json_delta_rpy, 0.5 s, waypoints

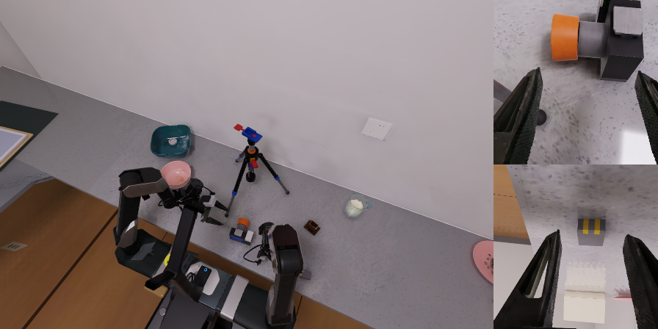R 175 -316 51, 4 -50 -86, 99 13 -3, 40. L 243 16 97, 12 -89 -45, -99 -15 3, 63. Camera -161 -277 1152, 54 24 -81, 41 -91 0

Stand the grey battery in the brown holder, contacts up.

{"right": {"position": {"x": 5.3, "y": -30.2, "z": -18.0}, "rotation": {"roll": -7.4, "pitch": -2.6, "yaw": 2.8}}, "left": {"position": {"x": 91.2, "y": 28.1, "z": 18.6}, "rotation": {"roll": -10.4, "pitch": -1.3, "yaw": 5.5}, "grip": 0.72}}
